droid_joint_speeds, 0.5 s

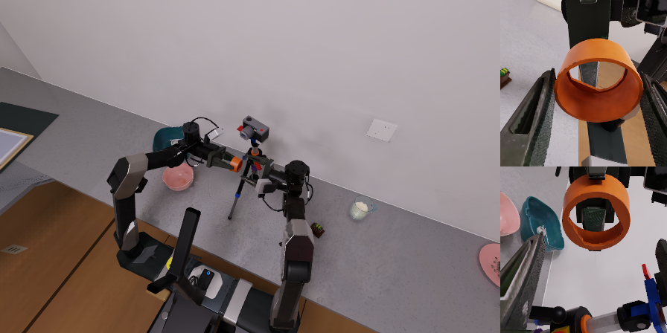R joints 20 99 -79 -21 67 -62, 328 -50 399, 3 100 0, 53 -1 85, 72. L joints -28 105 -87 -18 -63 -26, 324 2 398, -6 -100 1, -86 5 50, 53. Camera -161 -277 1152, 54 24 -81, 41 -91 0

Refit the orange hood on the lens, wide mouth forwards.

[0.07, -0.17, 0.12, 0.02, -0.66, 0.32, 0.19, 0.01, -0.01, 0.02, -0.02, -0.01, 0.00, 0.86]
